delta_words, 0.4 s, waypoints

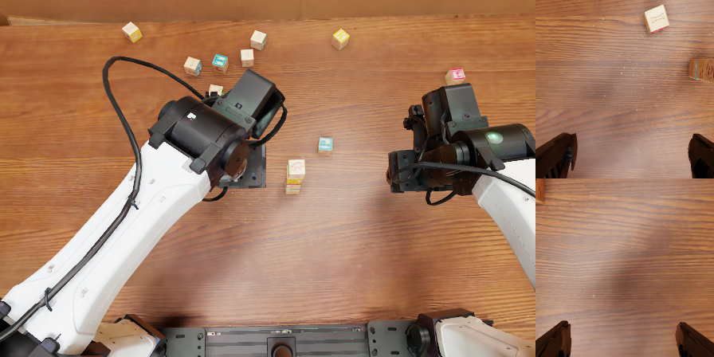R 253 636 224, 0 97 24, 100 -1 4, 63. L -58 581 214, -2 97 24, 100 1 2, 63. Camera 790, 0 95 32, 100 0 0

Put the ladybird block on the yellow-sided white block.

done
